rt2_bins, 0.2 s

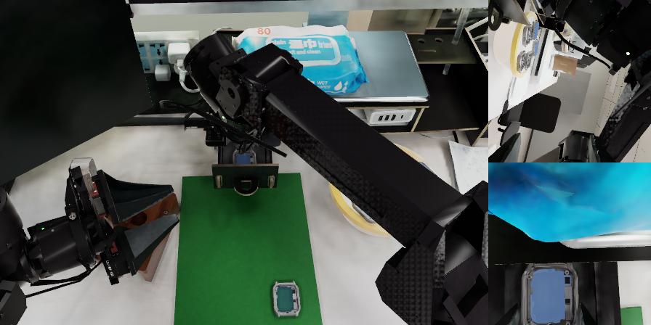R 513 -3 83, 49 -5 -87, -7 -100 2, 37. L 321 97 183, 40 -91 -10, 23 -1 97, 48. Camera 72 19 604, 59 -3 -80, -5 -100 0

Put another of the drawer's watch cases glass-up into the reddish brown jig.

0 127 129 134 128 128 128 175 128 125 128 128 128 128 115
